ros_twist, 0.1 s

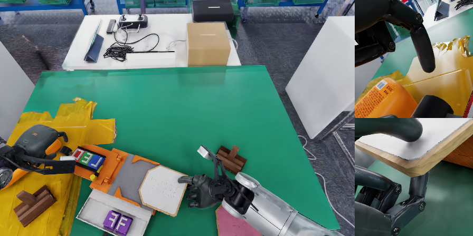R 382 -39 62, 7 100 -3, -4 -3 -100, 9, tips 65 132 53, 53 121 138, 33 95 74, 11 104 76, -11 113 68. L 493 366 106, 30 -5 -95, -78 56 -27, 46, tips 52 -122 98, 2 -143 151, -10 -96 73, -31 -98 75, -50 -97 68. Camera 153 -23 734, 59 -2 -81, -2 -100 1

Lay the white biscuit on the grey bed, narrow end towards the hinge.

right_twist: {linear: {x: 0.022, y: 0.054, z: -0.003}, angular: {x: 0.00, y: 0.00, z: 0.00}}
right_gripper: {position: 0.008}
right_thumb: {thumb_x: 0.000, thumb_y: 0.000, thumb_z: 0.000}
right_index: {index_x: 0.000, index_y: 0.000, index_z: 0.000}
right_middle: {middle_x: 0.000, middle_y: 0.000, middle_z: 0.000}
right_ring: {ring_x: 0.000, ring_y: 0.000, ring_z: 0.000}
right_little: {little_x: 0.000, little_y: 0.000, little_z: 0.000}
left_twist: {linear: {x: -0.007, y: -0.001, z: -0.006}, angular: {x: 0.04, y: 0.15, z: 0.13}}
left_gripper: {position: 0.052}
left_thumb: {thumb_x: 0.000, thumb_y: 0.000, thumb_z: 0.000}
left_index: {index_x: 0.000, index_y: 0.000, index_z: 0.000}
left_middle: {middle_x: 0.000, middle_y: 0.000, middle_z: 0.000}
left_ring: {ring_x: 0.000, ring_y: 0.000, ring_z: 0.000}
left_little: {little_x: 0.000, little_y: 0.000, little_z: 0.000}
